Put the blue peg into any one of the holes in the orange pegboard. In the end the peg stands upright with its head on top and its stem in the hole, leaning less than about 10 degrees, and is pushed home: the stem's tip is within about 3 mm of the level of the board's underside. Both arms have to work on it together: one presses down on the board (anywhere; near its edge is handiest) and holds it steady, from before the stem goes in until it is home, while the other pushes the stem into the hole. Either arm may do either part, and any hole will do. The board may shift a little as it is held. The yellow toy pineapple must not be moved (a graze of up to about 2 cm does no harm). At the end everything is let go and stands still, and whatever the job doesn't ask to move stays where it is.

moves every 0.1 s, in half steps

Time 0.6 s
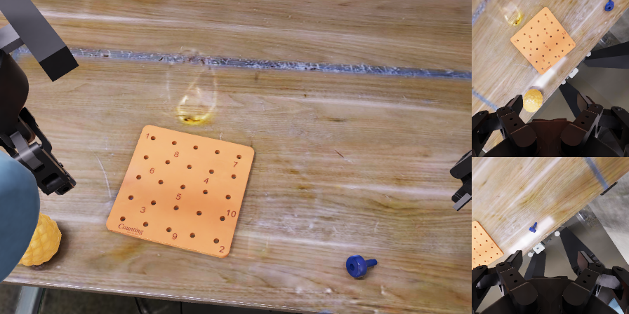C562 R562612291499600499569500428085 L447617316512599501558494419085

L559592605497536474500
L555604611501538470500
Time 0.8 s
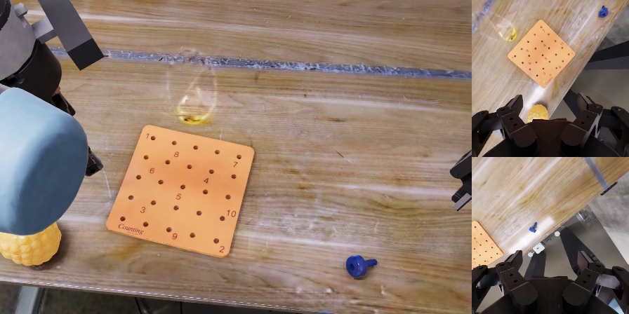C562 R562612291499600499569500428085 L453625326520598499548489413085

L550618612503540470500
L541626606507540469500
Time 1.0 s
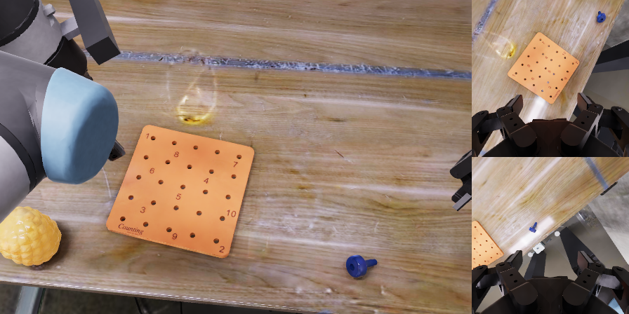C562 R562612291499600499569500428085 L458636336529596497535486407085

L530632601509540469500
L519632591513538469500
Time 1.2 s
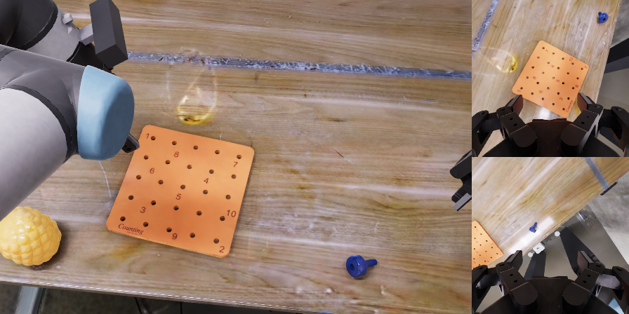C562 R562612291499600499569500428085 L460647345538592496522487403085

L510630577515536468500
L502622562517532472500
